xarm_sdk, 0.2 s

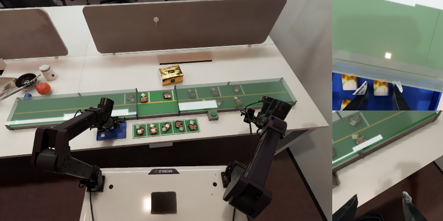R 225 -434 167, 57 -28 -77, -44 -90 0, 57. L 282 272 16, 29 7 -96, 25 -97 0, 34. Camera -166 0 866, 54 -2 -84, -3 -100 1
right.set_servo_cartesian([225.2, -434.0, 167.1, 179.9, -39.7, -26.0])
right.set_gripper_position(552)
left.set_servo_cartesian([281.5, 272.3, 16.1, -180.0, -17.2, 14.4])
left.set_gripper_position(325)

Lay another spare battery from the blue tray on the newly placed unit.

right.set_servo_cartesian([225.1, -434.0, 167.0, 179.9, -39.7, -26.0])
right.set_gripper_position(558)
left.set_servo_cartesian([281.9, 272.3, 16.0, -180.0, -17.3, 14.4])
left.set_gripper_position(329)
